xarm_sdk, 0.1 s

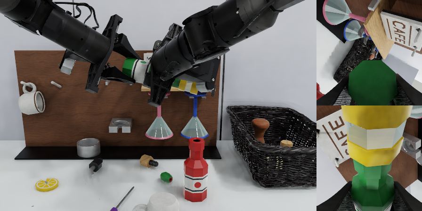R 482 28 230, 84 36 -41, -51 27 -82, 44. L 492 72 239, 46 -72 -52, 51 -28 82, 44. Camera -185 29 355, 96 -2 -28, -2 -100 0
right.set_servo_cartesian([481.9, 28.3, 230.3, -116.4, 24.3, -78.5])
right.set_gripper_position(374)
left.set_servo_cartesian([491.6, 71.8, 238.6, 122.7, 13.8, 41.1])
left.set_gripper_position(374)

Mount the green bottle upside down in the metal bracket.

right.set_servo_cartesian([481.9, 29.2, 230.1, -116.9, 24.4, -78.7])
right.set_gripper_position(543)
left.set_servo_cartesian([490.7, 72.8, 237.4, 122.8, 13.9, 41.0])
left.set_gripper_position(276)
